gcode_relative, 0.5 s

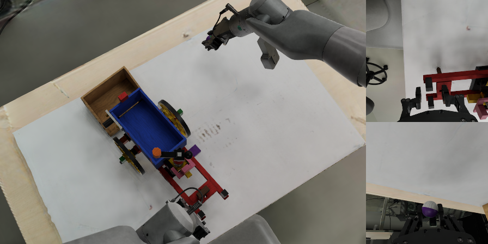R 625 -281 68, 43 25 -87, -51 86 -1, 26. L 247 1 123, 3 -26 -96, 99 14 -1, 37. Camera 189 64 1038, 27 -16 -95, -51 -86 0

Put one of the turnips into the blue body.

T1 G91 G1 X-23.3 Y42.7 Z46.2 A0.0 B0.6 C6.5 S14.1
T2 G91 G1 X6.6 Y64.5 Z-12.3 A-0.1 B-0.2 C-2.9 S39.5
